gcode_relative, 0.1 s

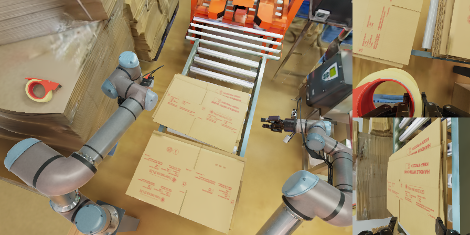R 760 -259 951, 3 88 -47, -2 -46 -89, 61. L 596 417 1117, 0 0 -100, -99 -14 0, 20. Camera 83 41 2126, 42 14 -90, 32 -95 0

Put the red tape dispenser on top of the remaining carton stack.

T1 G91 G1 X0.0 Y0.0 Z0.0 A0.0 B0.0 C0.0 S59.6
T2 G91 G1 X-15.1 Y-14.1 Z-6.0 A0.0 B0.1 C-1.7 S0.0
